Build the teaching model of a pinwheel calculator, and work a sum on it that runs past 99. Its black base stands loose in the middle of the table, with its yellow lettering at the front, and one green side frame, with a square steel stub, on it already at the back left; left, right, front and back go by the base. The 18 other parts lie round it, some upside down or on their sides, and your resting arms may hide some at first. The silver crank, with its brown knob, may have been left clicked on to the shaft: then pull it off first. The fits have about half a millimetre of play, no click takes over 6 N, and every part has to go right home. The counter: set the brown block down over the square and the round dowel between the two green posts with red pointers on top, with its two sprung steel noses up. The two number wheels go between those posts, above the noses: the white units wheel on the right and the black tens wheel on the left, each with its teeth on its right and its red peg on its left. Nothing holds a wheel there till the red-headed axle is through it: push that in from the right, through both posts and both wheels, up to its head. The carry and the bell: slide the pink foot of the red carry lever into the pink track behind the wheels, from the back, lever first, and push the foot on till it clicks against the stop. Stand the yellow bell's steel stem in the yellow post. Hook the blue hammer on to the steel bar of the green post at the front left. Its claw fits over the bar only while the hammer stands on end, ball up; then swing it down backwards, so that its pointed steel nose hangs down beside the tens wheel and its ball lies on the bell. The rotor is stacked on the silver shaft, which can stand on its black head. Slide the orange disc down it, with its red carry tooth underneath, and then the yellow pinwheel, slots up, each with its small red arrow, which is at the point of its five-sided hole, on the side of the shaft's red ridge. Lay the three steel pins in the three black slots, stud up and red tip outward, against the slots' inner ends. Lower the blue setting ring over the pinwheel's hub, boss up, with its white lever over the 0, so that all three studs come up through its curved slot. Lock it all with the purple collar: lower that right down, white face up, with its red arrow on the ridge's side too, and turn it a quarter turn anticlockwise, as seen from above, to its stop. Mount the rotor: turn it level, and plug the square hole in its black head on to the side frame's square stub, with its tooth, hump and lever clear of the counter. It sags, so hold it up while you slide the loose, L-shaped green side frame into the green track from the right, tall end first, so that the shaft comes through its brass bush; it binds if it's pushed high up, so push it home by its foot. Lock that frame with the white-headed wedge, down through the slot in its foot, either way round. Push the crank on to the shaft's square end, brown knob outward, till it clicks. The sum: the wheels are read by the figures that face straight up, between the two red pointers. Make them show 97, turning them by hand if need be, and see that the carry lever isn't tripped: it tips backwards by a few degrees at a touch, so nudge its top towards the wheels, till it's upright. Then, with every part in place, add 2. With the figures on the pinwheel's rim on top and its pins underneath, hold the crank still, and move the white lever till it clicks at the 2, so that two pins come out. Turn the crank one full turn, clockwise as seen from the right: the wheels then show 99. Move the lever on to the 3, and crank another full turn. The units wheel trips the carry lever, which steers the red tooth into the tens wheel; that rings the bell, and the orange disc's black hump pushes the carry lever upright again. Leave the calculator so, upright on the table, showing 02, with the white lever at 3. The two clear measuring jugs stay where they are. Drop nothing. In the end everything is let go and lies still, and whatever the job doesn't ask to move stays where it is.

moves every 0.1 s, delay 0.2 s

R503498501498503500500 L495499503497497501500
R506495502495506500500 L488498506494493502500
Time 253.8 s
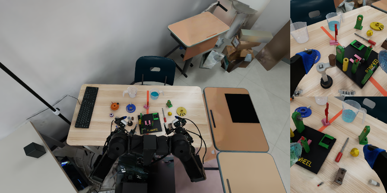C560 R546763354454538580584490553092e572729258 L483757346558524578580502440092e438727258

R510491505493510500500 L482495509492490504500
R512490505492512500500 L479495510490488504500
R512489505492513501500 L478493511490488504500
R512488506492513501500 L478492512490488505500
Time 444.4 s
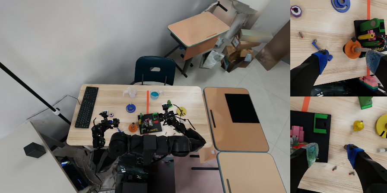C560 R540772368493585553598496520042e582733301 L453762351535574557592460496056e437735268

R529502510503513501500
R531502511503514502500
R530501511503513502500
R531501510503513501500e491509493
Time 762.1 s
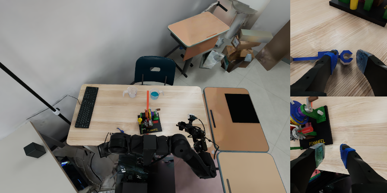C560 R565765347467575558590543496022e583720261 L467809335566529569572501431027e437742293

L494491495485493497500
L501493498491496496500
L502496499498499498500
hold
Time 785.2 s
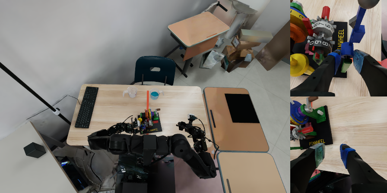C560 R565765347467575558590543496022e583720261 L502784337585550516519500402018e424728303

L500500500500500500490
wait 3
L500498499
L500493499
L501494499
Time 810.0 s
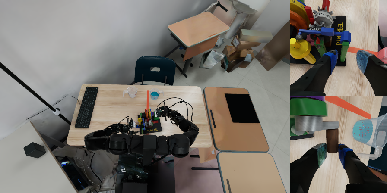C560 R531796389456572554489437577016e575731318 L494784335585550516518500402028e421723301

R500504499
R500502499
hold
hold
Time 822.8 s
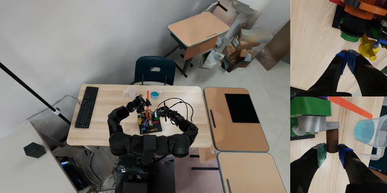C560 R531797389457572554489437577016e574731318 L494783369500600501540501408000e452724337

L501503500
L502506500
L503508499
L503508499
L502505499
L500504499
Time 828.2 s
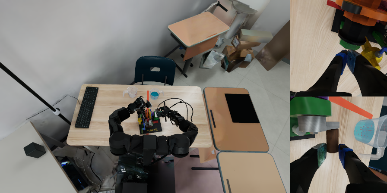C560 R531798389457572554489437577016e574731318 L495788369501600502539502408000e454726336

R501510494 L499510494
R500505494 L499510494
R501504493 L499510494
R503504493 L499510494
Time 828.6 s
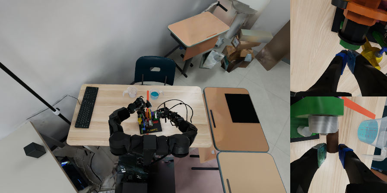C560 R531800388456572554490436576016e573732318 L495788369501600502539502408000e454726336

R502504493e501504492 L499510494
R501506493e499505493 L499510494
R501508493 L499510494
R499508494 L499510493
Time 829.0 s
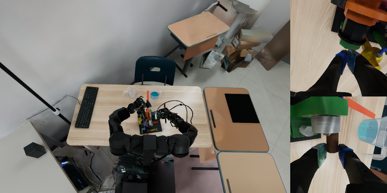C560 R531801387457571555490435575016e574733316 L495788369501600502539502408000e454726336

R499509493 L499510493
R500509492 L499510494
R501508489 L499510494
R502507487 L499510494
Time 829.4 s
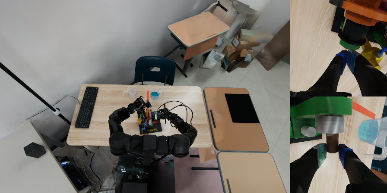C560 R531801387456570556491435575016e573734316 L495788369501600502539502408000e454726336

R503507486497499498490 L499510493
R502505489 L499510494
R501504492 L499510494
R500504494 L499510494
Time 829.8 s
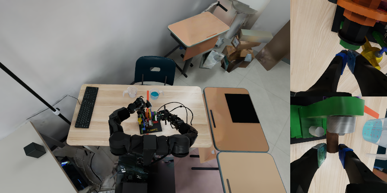C560 R531803384457571555490436576016e574734314 L495788369501600502539502408000e454726336

R499505494 L499510493
R499506493 L499510494
R501506492 L499510494
R501505490 L499510494
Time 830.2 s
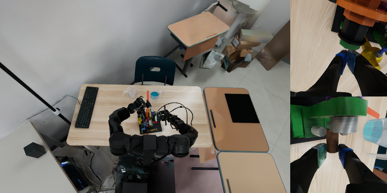C560 R531803383457571555490435576016e574734314 L495788369501600502539502408000e454726336

R501505488 L499510493
R500504488 L499510493
R499504489 L499510494
R498504488 L499510494
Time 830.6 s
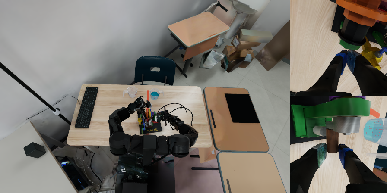C560 R532803382458571556490435575016e575734313 L495788369501600502539502408000e454726336

R498503487 L499510493
R498500487 L499510494
R499498487 L499510494
R498496489 L499510494
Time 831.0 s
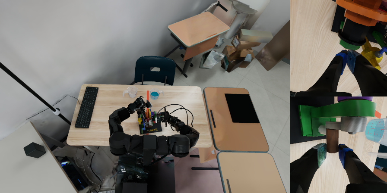C560 R532803380458572556490435576016e576734311 L495788369501600502539502408000e454726336

R497495491 L499510494
R496493494 L499510494
R495492496 L499510494
R494490499 L499510494
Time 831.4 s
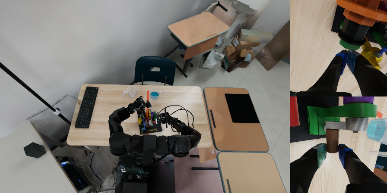C560 R533802377459573555489437576016e579733310 L495788369501600502539502408000e454726336

R493489501 L499510493
R492488503 L499510494
R491486506501499503490 L499510493
R490484510502499503490 L499510494
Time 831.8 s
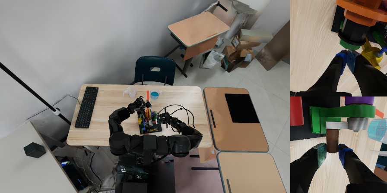C560 R533801376460575553488438578016e580732309 L495788369501600502539502408000e454726336

R489483513503499504490 L499510494
R487482517504499504490 L499510494
R486480521505500505490 L499510493
R485479525506500506490 L499510494
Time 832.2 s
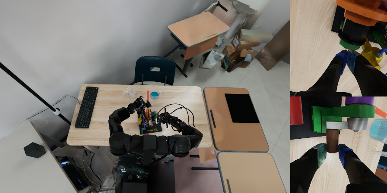C560 R533800375461578550486442580016e580731310 L495788369501600502539502408000e454726336

R484477527507500506490 L499510493
R484475529508500506490 L499510494
R483474530509500507490 L499510494
R482474531509500508490 L499510493
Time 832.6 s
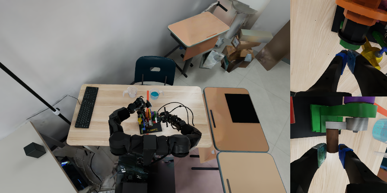C560 R533801377463580547485445582016e579732311 L495788369501600502539502408000e454726336

R481475532510500508490 L499510493
R480475534510500508490 L499510493
R480475534510500508490 L499510493
R480474529510499508490 L499510493
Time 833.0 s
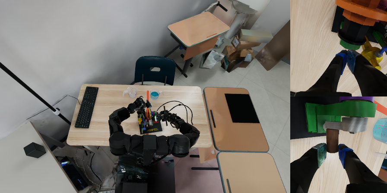C560 R533803380464581546485446583016e576732314 L495788369501600503539502408000e454726336

R481475523509499508490 L499510493
R480477519508498509490 L499510493
R480479519508498508490 L499510493
R500500500500500500490 L499510493
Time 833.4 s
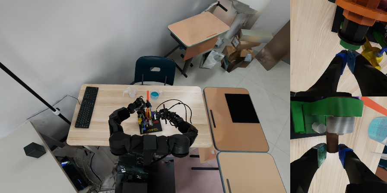C560 R532802384464580549486444581016e574733316 L495788369501600503539502408000e454726336

R500500500500500500490 L499510493
L499510493
L499510493
R498500499 L499510493
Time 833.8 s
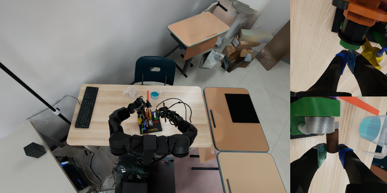C560 R531799388463576553488440579016e573733317 L495788369501600503539502408000e454726336

R498500499 L499510493
L499510493
L499510493
L499510493
L499510493
